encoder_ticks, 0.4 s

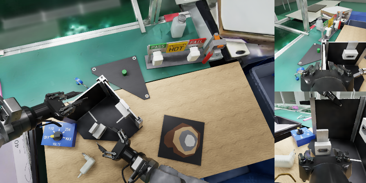R joints -16 66 -48 113 53 -31 14, 367 257 46, 32 85 -41, 94 -35 0, 73. L joints 60 38 -1 -112 -102 -2 27, 477 341 176, 64 -45 -63, -57 -82 1, 27. Camera 363 114 768, 28 7 -96, 23 -97 0
1861,2796,1498,3330,2653,1698,2207,73,2730,2476,2033,769,885,2030,2355,27

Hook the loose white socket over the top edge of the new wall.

1886,2828,1470,3286,2661,1718,2218,74,2640,2528,2123,760,879,2022,2427,28
